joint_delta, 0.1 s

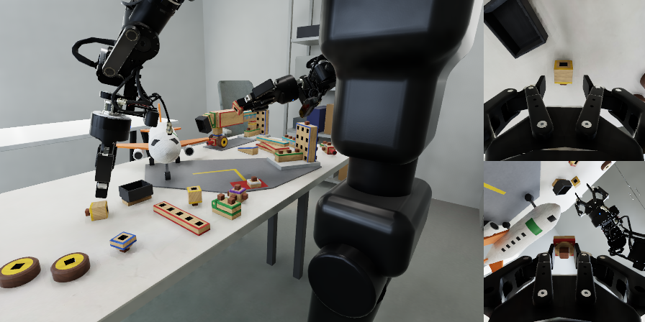R joints 36 -33 23 109 88 0 11, 360 4 223, 53 80 -29, -59 59 55, 31. L joints -87 7 83 -40 116 16 -35, 448 369 67, 12 22 -97, -88 48 0, 56. Camera -131 587 296, 62 -73 -29, -77 -64 0

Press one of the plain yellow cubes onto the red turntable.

R500500500500500500500469 L511497501519501500495502
